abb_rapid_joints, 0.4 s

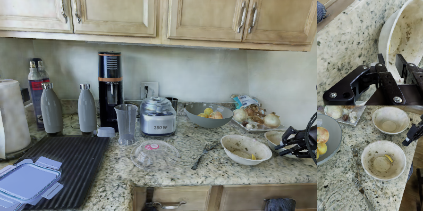R joints 28 13 -44 -153 110 136 -64, 439 -38 85, 54 43 -72, 56 45 69, 26. Camera 91 653 451, 87 -37 -32, -38 -92 4
MoveAbsJ [28.4,12.8,-43.5,-153.3,109.7,135.7,-63.6], vmax, fine, tool0;
g_MoveTo 25.6;

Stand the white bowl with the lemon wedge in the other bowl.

MoveAbsJ [28.5,25.0,-37.5,-146.4,118.7,132.1,-64.2], vmax, fine, tool0;
g_MoveTo 26.0;
